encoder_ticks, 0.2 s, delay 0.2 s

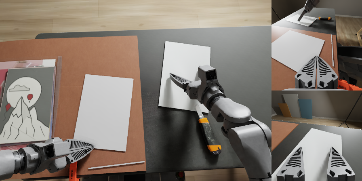R joints -35 -24 -36 -56 38 -45 5, 571 -201 13, 72 20 -67, 28 -96 0, 119. L joints 56 67 36 -104 -29 32 -57, 259 168 18, 20 -62 -76, -95 -31 0, 0. Base. Camera 230 13 785, 31 -1 -95, 2 -100 2
1653,1772,1636,1407,2484,1540,2100,119,2685,2805,2462,859,1716,2417,1404,0,0,0,2048

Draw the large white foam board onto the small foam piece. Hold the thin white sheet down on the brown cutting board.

1654,1762,1645,1368,2488,1505,2085,120,2682,2809,2459,853,1716,2429,1401,0,0,0,2048
